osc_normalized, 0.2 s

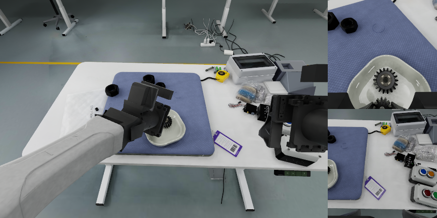R 343 -244 223, 75 1 -66, 1 -100 0, 74. L 456 50 68, 65 -29 -70, -42 -91 -1, 29. Camera 141 8 548, 64 3 -77, 4 -100 -1

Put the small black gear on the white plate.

[0.000, 0.000, 0.000, 0.000, 0.000, 0.000, -0.99, -0.001, -0.005, -0.027, 0.009, 0.009, 0.000, 1.00]
